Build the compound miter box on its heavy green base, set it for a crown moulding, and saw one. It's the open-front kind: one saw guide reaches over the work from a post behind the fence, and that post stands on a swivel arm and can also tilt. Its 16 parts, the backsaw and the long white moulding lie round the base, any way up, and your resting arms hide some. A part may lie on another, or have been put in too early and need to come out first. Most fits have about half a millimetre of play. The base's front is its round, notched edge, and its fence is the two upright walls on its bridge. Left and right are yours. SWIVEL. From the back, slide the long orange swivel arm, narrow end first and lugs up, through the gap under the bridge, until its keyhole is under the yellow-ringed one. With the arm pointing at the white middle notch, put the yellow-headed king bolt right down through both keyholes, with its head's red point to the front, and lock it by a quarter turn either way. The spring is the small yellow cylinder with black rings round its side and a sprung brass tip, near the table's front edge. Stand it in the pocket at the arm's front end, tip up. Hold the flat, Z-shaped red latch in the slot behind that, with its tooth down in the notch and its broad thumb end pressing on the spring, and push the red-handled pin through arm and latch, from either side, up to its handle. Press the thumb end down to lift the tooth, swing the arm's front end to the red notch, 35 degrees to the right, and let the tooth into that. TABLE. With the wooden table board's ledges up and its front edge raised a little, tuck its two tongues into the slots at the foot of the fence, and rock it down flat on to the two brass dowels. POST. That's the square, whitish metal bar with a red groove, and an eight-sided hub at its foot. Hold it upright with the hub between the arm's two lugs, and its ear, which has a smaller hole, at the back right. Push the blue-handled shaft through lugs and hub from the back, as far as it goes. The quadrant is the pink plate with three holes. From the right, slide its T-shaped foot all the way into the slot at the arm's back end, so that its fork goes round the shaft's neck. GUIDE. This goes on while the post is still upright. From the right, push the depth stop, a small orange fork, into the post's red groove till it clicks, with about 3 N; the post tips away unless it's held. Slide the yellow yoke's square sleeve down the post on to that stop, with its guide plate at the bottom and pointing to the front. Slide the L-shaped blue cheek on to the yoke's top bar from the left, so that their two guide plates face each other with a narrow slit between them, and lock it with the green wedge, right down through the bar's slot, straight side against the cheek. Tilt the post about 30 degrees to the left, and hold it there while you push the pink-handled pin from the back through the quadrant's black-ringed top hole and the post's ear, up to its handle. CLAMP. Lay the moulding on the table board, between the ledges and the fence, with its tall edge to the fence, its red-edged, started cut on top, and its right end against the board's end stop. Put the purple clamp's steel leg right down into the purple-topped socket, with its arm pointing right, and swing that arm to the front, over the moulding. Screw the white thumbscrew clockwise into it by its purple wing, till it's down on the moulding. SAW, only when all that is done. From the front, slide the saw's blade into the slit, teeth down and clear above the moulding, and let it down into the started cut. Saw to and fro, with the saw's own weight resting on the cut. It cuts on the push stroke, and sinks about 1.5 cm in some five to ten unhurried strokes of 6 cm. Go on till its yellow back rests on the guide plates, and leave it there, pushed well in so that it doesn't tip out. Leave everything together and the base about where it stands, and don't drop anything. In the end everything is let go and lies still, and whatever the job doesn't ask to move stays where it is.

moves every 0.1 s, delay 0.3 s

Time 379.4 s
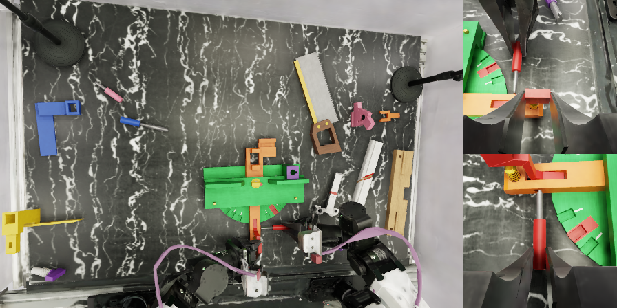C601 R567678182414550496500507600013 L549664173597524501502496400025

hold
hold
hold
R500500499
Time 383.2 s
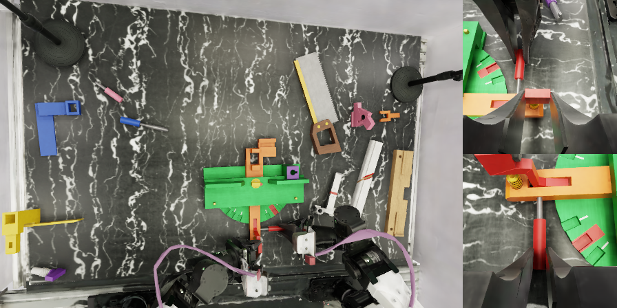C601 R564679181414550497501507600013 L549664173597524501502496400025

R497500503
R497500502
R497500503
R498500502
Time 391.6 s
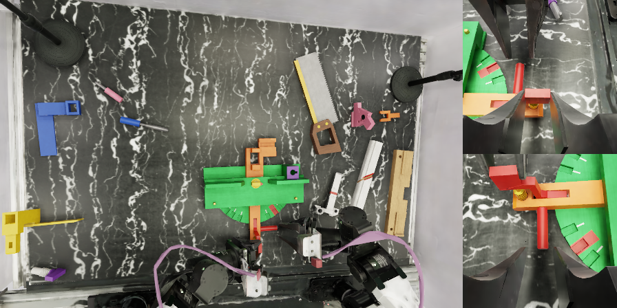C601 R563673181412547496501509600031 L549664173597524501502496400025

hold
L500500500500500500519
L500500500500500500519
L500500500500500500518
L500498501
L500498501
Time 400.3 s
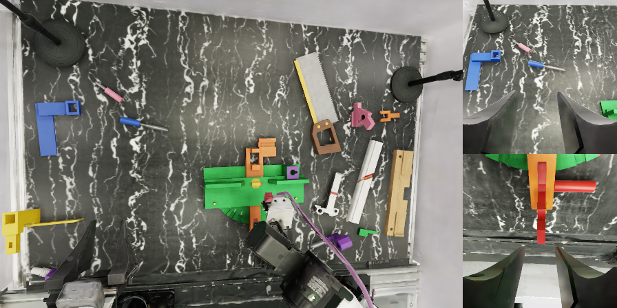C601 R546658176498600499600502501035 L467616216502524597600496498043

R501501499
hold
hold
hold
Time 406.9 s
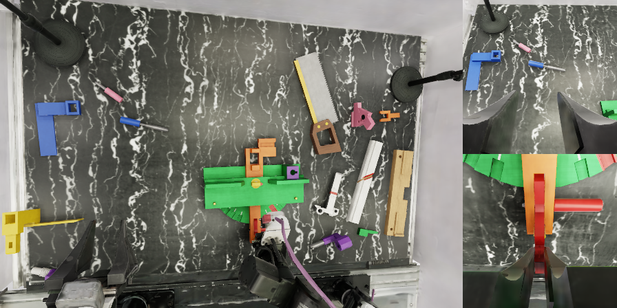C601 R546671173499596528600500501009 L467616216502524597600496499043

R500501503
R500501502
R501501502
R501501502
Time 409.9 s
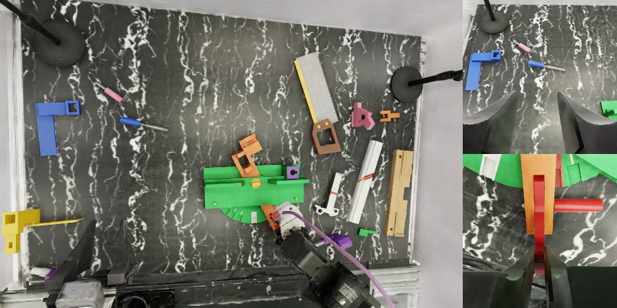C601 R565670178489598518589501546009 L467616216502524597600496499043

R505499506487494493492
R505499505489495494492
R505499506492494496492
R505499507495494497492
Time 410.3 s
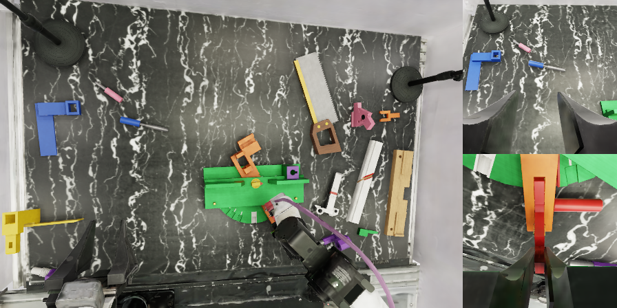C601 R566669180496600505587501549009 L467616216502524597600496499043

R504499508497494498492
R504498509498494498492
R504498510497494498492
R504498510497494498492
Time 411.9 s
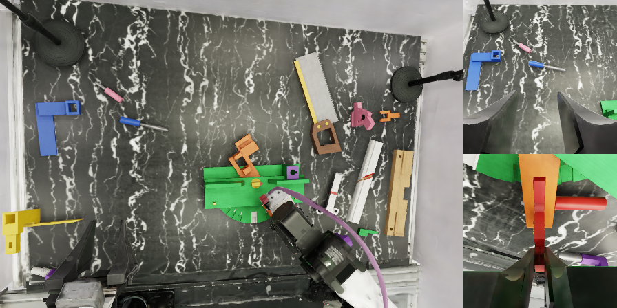C601 R568669181501600496583502556009 L467616216502524597600496499043

R501498510500495501492
R500498509500496501492
R498497508500497501492
R498497507
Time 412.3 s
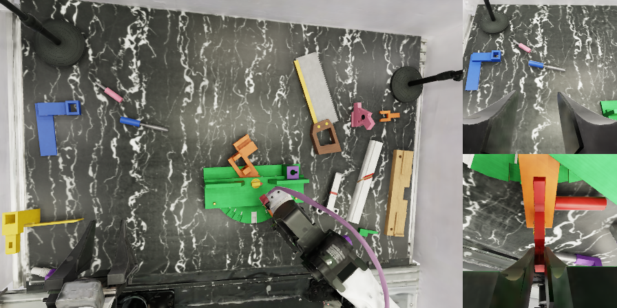C601 R570669182502600496581501559009 L467616216502524597600496499043

R498497507
R498498507
R498498506502498502492
R498498506502498501492
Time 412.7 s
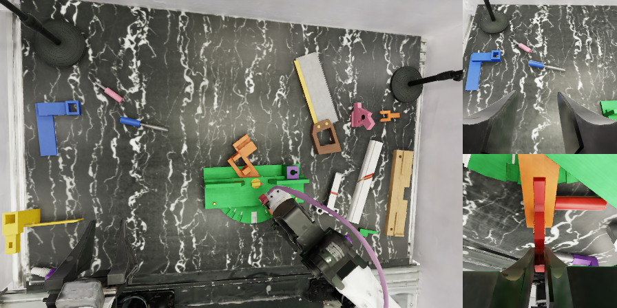C601 R570669182502600494580502560009 L467616216502524597600496499043

R499498505502498501492
R499498504
R499498504
R499498504
R499498504
R499498504
R499498504
R499498504
R499498504
R499498504
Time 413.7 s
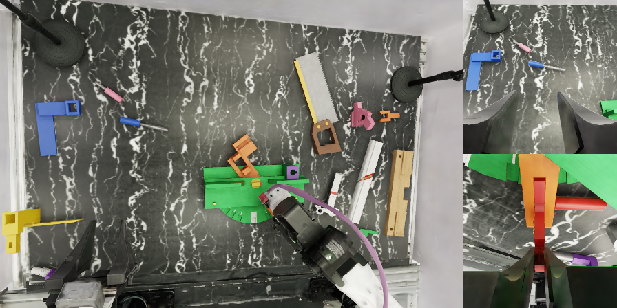C601 R570669182502600493580503560009 L467616216502524597600496499043

R499498504
R499499503
R499499503
R499499503
R499499503
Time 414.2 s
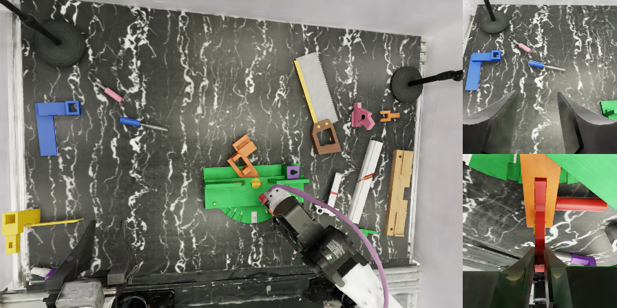C601 R570669183502600493579503561009 L467616216502524597600496499043

R499499503
R499499503
R499499503
R499499503
R499499502
R499499502
R499500501
R500501500499500500492
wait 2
R500501500499500500526
R500502499499501500526
R500502498499501500523
R503506482493504498500
R505507473489504497500
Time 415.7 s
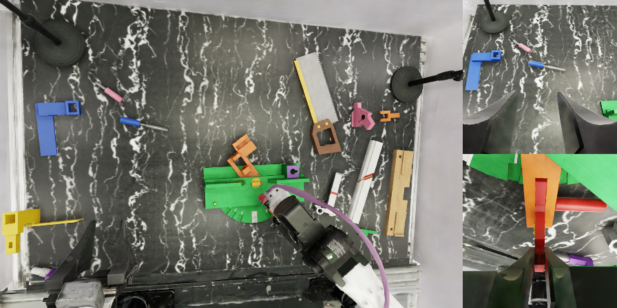C601 R569668188501600500577499564032 L467616216502524597600496499043

R505507474489504497500
R506506476490503497500
R505502480491503498500
R502498486494502499500
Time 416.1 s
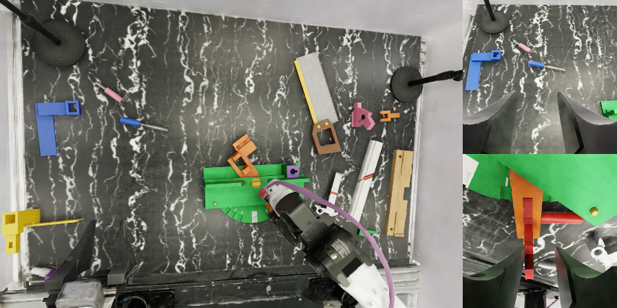C601 R569668189500600502577499563034 L467616216502524597600496499043

R498490492496501500500
R497483497
R496476500
R493469503
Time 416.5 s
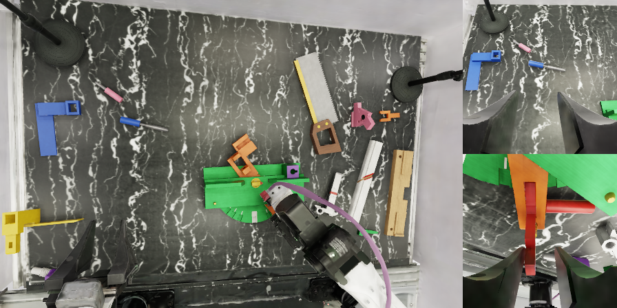C601 R571669185503600495579501561034 L467616216502524597600496499043

R493475503
R495483501
R497490500
R496492501
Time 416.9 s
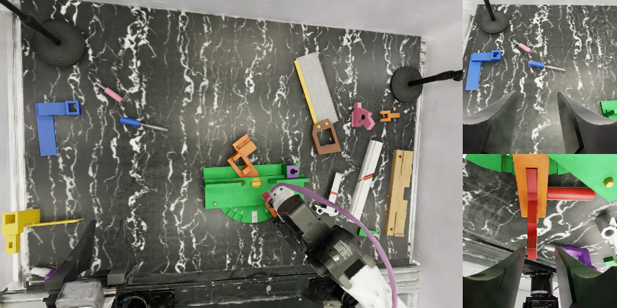C601 R571663185504600494579501561034 L467616216502524597600496499043

R495492502501499503500
R494492503502499503500
R494493503502499503500
R495494503
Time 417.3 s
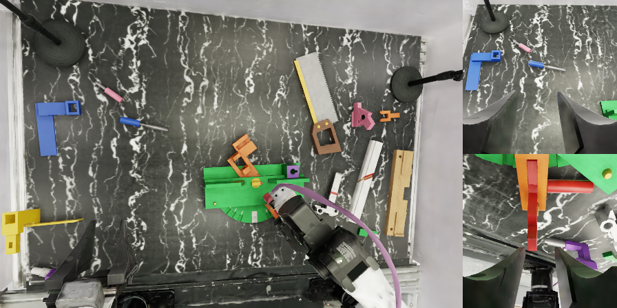C601 R571662184504600492579501561034 L467616216502524597600496499043

R497496501
R498497500
hold
hold
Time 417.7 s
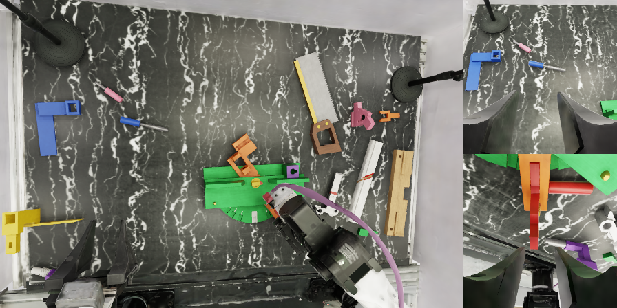C601 R570661185502600494579502561034 L467616216502524597600496499043

hold
hold
hold
R509496510500503501500
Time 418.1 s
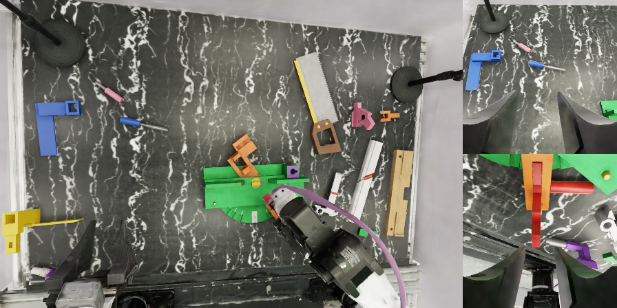C601 R570660185502600494579502561034 L467616216502524597600496499043

R518491520501507501500
R529491528502510502529
R537494533502512502529
R541498531502511502521
R530499523501507502500
R530500522502506502500
R531500522503507503500
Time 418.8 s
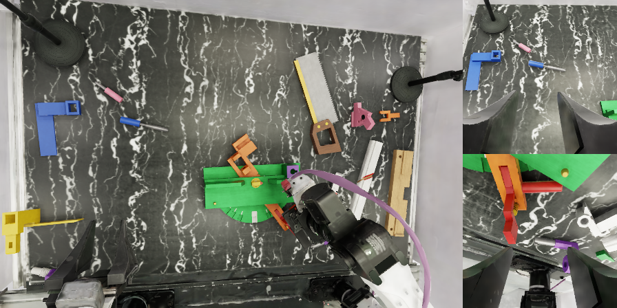C601 R579658193499600496586503551062 L467616216502524597600496499043

R538502525504509503500
R533502522504508502500
R534503521505507502500
R534505520505507502500
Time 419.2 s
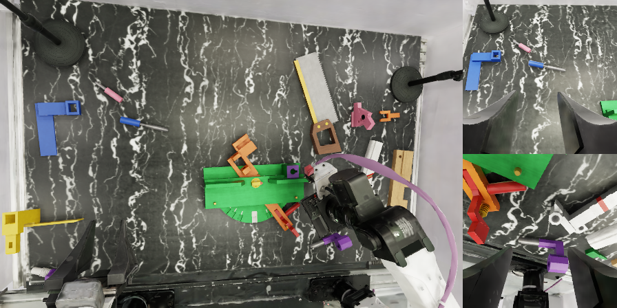C601 R589658198497600497590504543062 L467616216502524597600496499043

R540506522505508502500
R536506518505507502500
R537508515504507501500
R537509513504507501500
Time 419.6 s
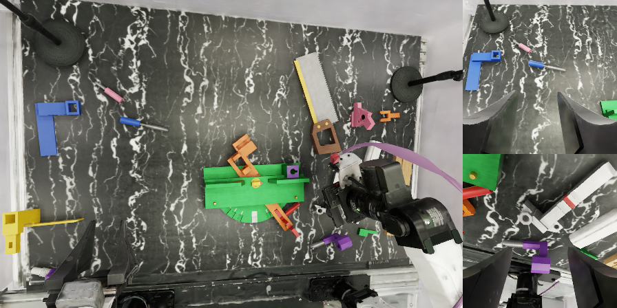C601 R600657203496600501594504535062 L467616216502524597600496499043

R543510513505508501500
R537510510504507501500
R539511507504507501500
R539511506504507500500
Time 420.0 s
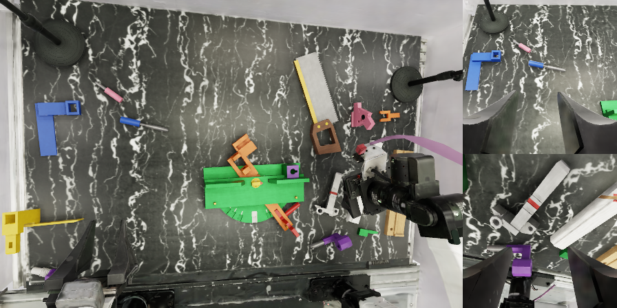C601 R611658207495600504596504526062 L467616216502524597600496499043

R545512505504508500500
R539511504504507500500
R539512502504507500500
R539513500504506500500
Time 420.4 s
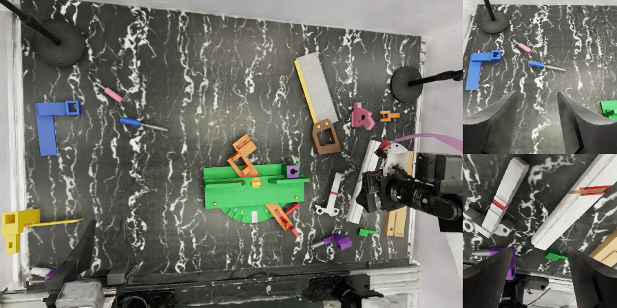C601 R623659208495600507598503517062 L467616216502524597600496499043

R545514499504508500500
R539512499504507499500
R539513497504507499500
R538515495504506499500
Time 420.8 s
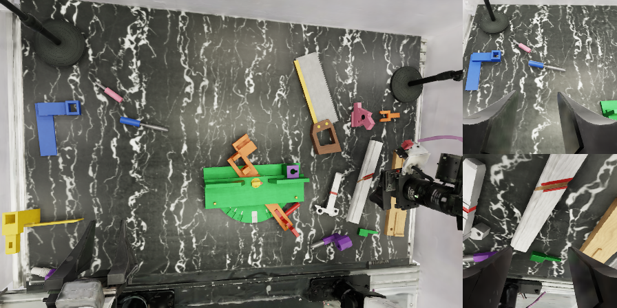C601 R634661207496599510600503509062 L467616216502524597600496499043

R542516494504507499500
R538514495504507499500
R533515496504505498500
R525516496503503499500
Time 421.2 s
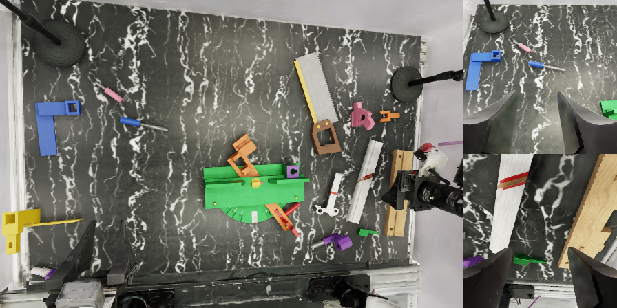C601 R645663205498599513600502500062 L467616216502524597600496499043

R523517495503503499500
R521516495502503499500
R520515496502503499500
R515514497
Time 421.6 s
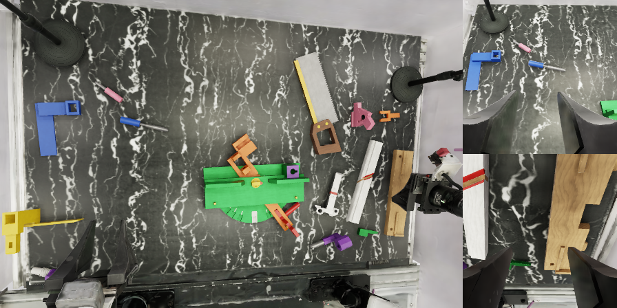C601 R653664203500599516600501495062 L467616216502524597600496499043

R512515498501502500500
R510517497
R510519497501502500500
R510520497
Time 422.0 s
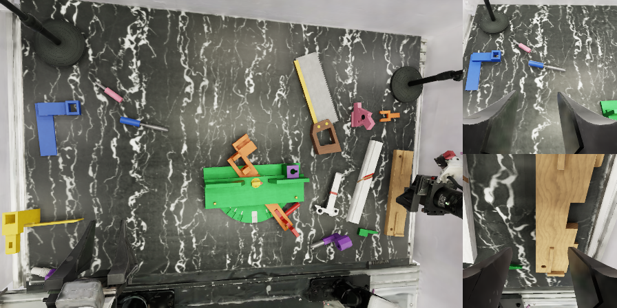C601 R658665202502598518600500492062 L467616216502524597600496499043

R509520497
R507516499
R506515499
R504514499
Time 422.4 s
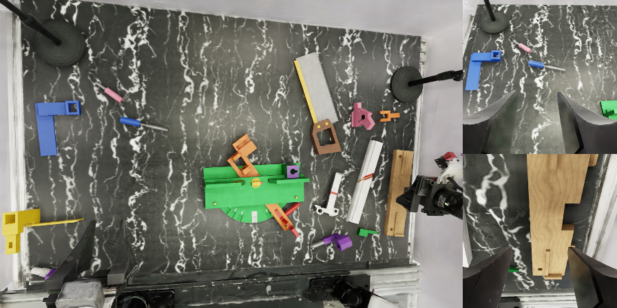C601 R659667201502598518600499491062 L467616216502524597600496499043

R504514498
R504514497
R504515497
R503513498
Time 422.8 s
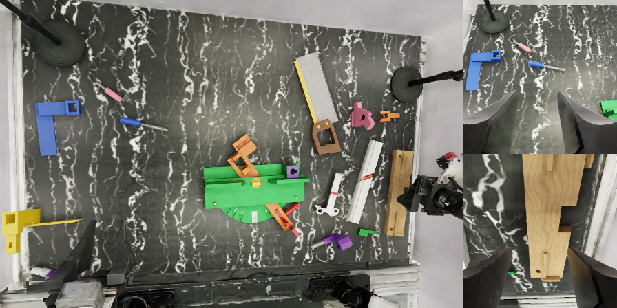C601 R660667202503598519600499491062 L467616216502524597600496499043

R502510499
R501506501
R500503500
hold
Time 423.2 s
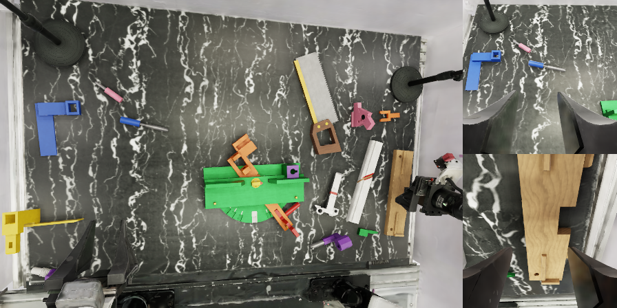C601 R661670201502598519600500491062 L467616216502524597600496499043

hold
hold
hold
R500506501
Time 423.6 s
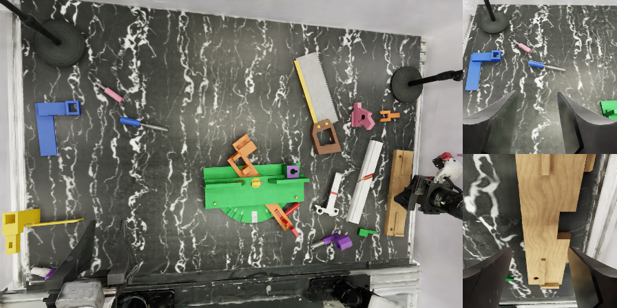C601 R661671201502598519600500491062 L467616216502524597600496499043

R501512503501501500500
R501517504
R501518505
R502511505
R502508506
R501507506
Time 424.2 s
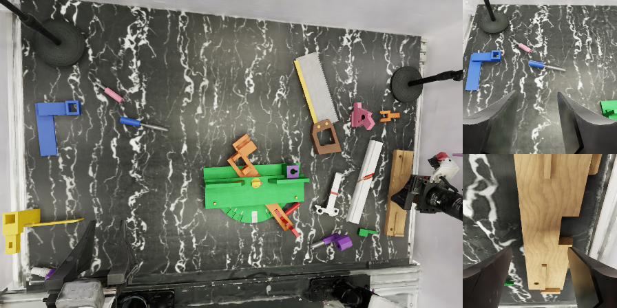C601 R660675201501598518600500491062 L467616216502524597600496499043

R501508505
R500510504
R500507503
R500507504
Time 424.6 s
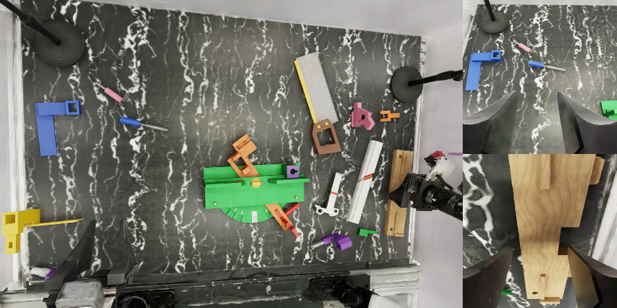C601 R661678202502598519600500491062 L467616216502524597600496499043

R499507504
R499506504
R499505503
R499502503
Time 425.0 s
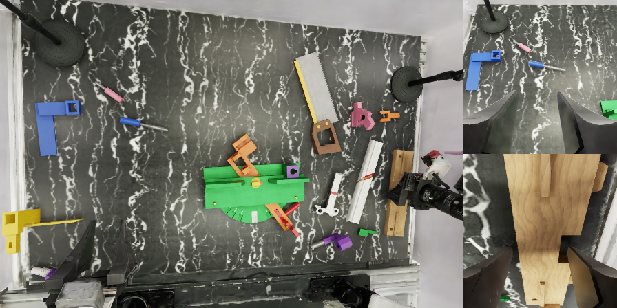C601 R661680202502598519600500491062 L467616216502524597600496499043

R499500503
R499500502
R498500502
R499500502
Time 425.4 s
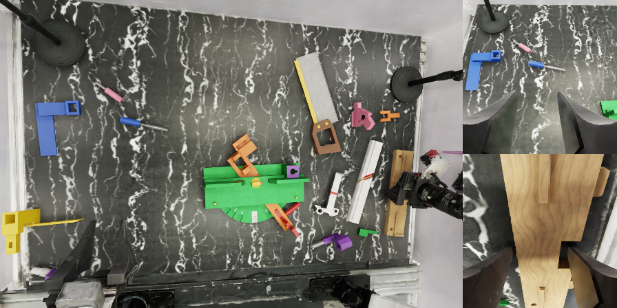C601 R661681203502598519600500491062 L467616216502524597600496499043

R499500502
hold
R500500501500501500460
R500500501500500500460
R500500500500500500460
R501500500499500500460
R501500500500500500460
R501500500500500500460
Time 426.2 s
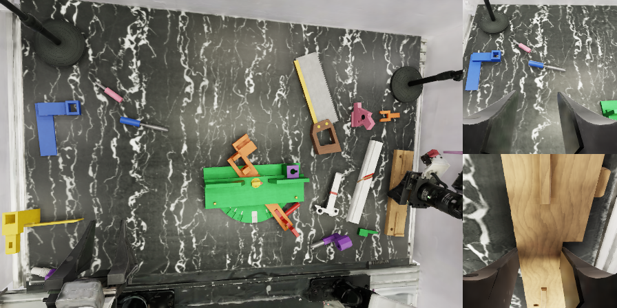C601 R661681203502598520599500490042 L467616216502524597600496499043

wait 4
R500489502499499500490
R500479503
R499468505499498499490
R498458506500497499490
R492453506500494498490
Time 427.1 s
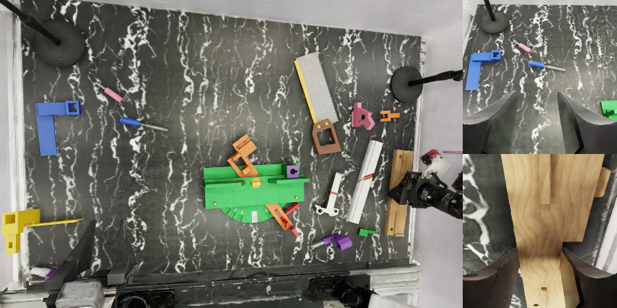C601 R662681203502598519599500490042 L467616216502524597600496499043

R487450506500492498490
R476446508500487497490
R468441511501482495490
R462445513503478494490
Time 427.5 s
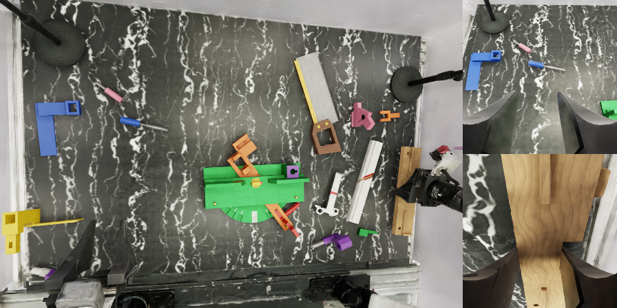C601 R661673207501598519600501492042 L467616216502524597600496499043

R459451512503476494490
R466462507503480495490
R467469505503481495490
R466472506504480495490
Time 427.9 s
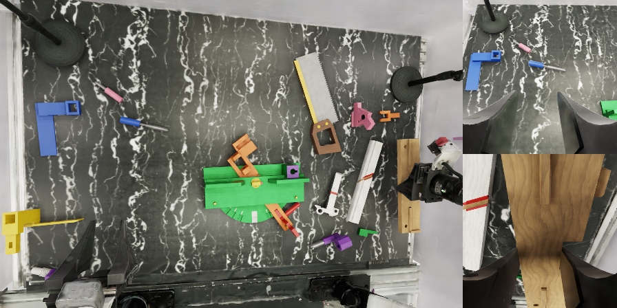C601 R650662213499598520599499510042 L467616216502524597600496499043

R469472506505482495490
R464472506506481496490
R463472506507481496490
R463473505508482497490
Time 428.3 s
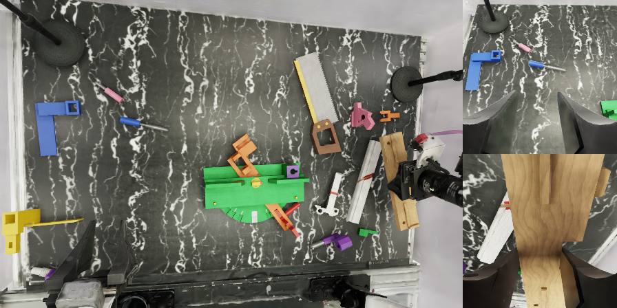C601 R639660216496598519596498529042 L467616216502524597600496499043

R460474502508481498490
R458475499508482499490
R457477496507481499490
R468481495506486499490
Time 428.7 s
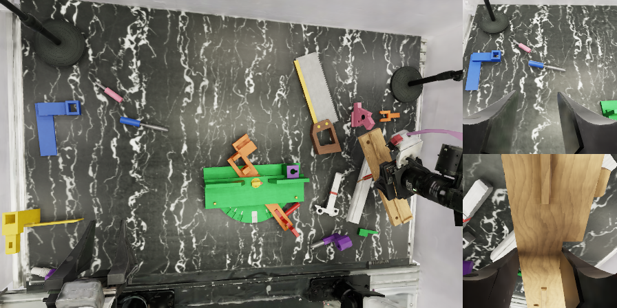C601 R627658219494598520589497545042 L467616216502524597600496499043

R468483492505486501490
R466484490505486502490
R459483488505484503490
R464483490505486503490
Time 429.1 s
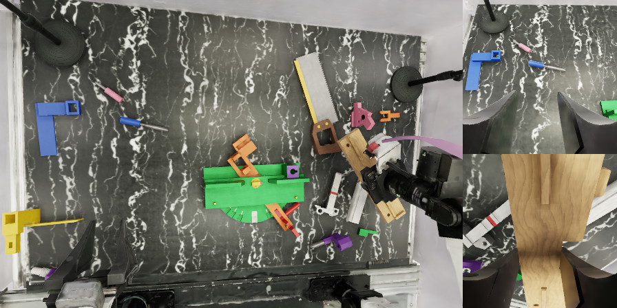C601 R615655219491597522581495558042 L467616216502524597600496499043

R461482489505485504490
R462484487504485504490
R457484485504483504490
R464484486504485504490
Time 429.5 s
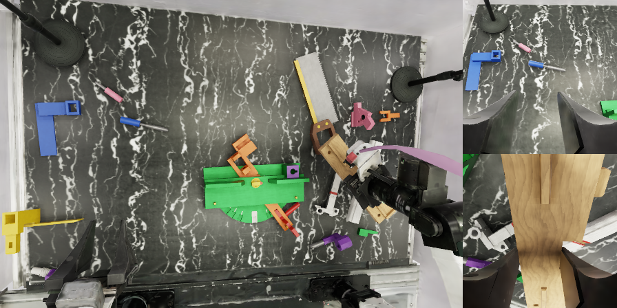C601 R604654217486597521573496568042 L467616216502524597600496499043

R464484484503485505490
R465484483502485504490
R459484480501483504490
R467484483501485504490
